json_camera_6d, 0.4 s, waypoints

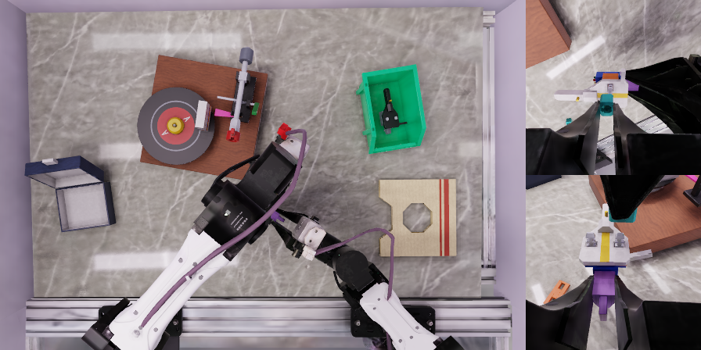R 23 87 758, -85 -51 13, 51 -86 1, 20. L -3 49 693, 22 -12 97, 85 51 -13, 13. Camera 856, -1 0 -100
{"right": {"position": [0.023, 0.087, 0.758], "rotation": [-0.103, -0.074, -0.992, 0.511, -0.860, 0.011], "gripper": 0.020}, "left": {"position": [-0.003, 0.049, 0.693], "rotation": [0.479, -0.851, -0.214, 0.849, 0.512, -0.135], "gripper": 0.013}}

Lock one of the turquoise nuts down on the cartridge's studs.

{"right": {"position": [0.023, 0.087, 0.758], "rotation": [-0.104, -0.075, -0.992, 0.511, -0.860, 0.011], "gripper": 0.000}, "left": {"position": [0.000, 0.049, 0.697], "rotation": [0.478, -0.853, -0.209, 0.849, 0.510, -0.138], "gripper": 0.000}}
